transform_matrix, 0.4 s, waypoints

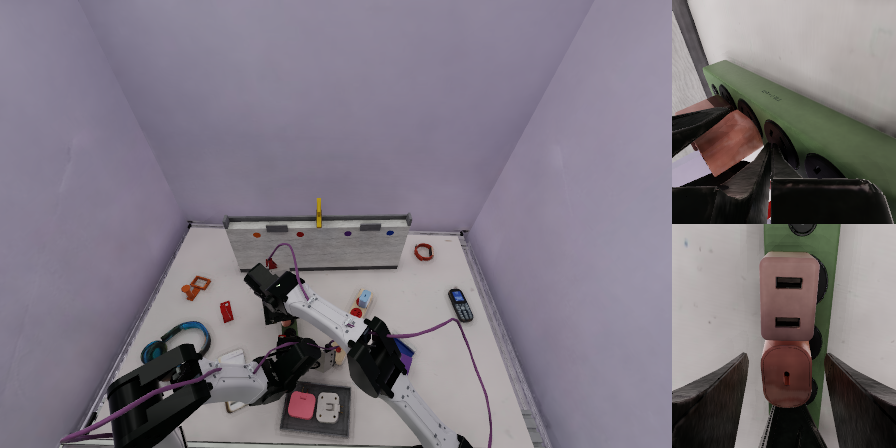R 349 112 61, 41 9 -91, 23 -97 0, 52. L 304 95 41, 80 -8 -59, -59 6 -81, 0. Camera -46 -24 880, 69 -1 -72, 1 -100 3
right matrix: 0.882 0.231 0.410 0.349 0.210 -0.973 0.095 0.112 0.421 0.003 -0.907 0.061; gripper: 0.052
left matrix: -0.101 -0.588 0.802 0.304 -0.995 0.057 -0.084 0.095 0.004 -0.807 -0.591 0.041; gripper: 0.000

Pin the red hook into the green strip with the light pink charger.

right matrix: 0.881 0.228 0.415 0.349 0.205 -0.974 0.100 0.113 0.427 -0.003 -0.904 0.063; gripper: 0.048
left matrix: -0.109 -0.605 0.789 0.301 -0.994 0.062 -0.090 0.096 0.006 -0.794 -0.608 0.034
